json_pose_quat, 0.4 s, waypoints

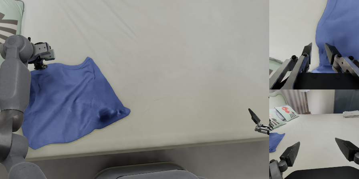R 304 -448 287, 88 39 -25, 40 -92 -1, 88. L 620 380 70, 18 -6 -98, -98 -12 -17, 32. Camera 115 25 1357, 26 -2 -97, -9 -100 0
{"right": {"position": [0.304, -0.448, 0.287], "rotation": [0.128, -0.775, -0.160, -0.597], "gripper": 0.088}, "left": {"position": [0.620, 0.380, 0.070], "rotation": [0.038, -0.743, 0.662, -0.088], "gripper": 0.032}}

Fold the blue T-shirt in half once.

{"left": {"position": [0.629, 0.381, 0.028], "rotation": [0.040, -0.741, 0.667, -0.073]}}
